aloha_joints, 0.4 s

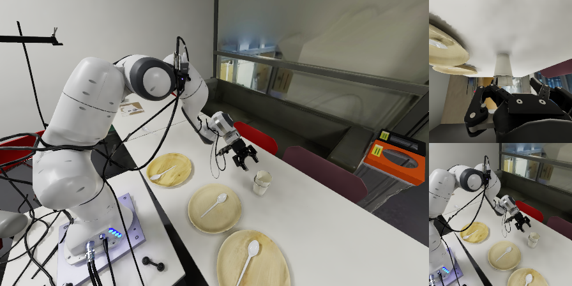R joints 7 40 -6 -103 -68 123 136, 645 -164 107, 9 -82 -56, 100 10 1, 88. Camera 152 -455 681, 49 62 -62, 80 -60 2
[0.119, 0.691, -0.111, -1.800, -1.180, 2.138, 2.368, 0.99]

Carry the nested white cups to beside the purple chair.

[0.132, 0.628, -0.106, -1.866, -1.161, 2.105, 2.372, 1.00]
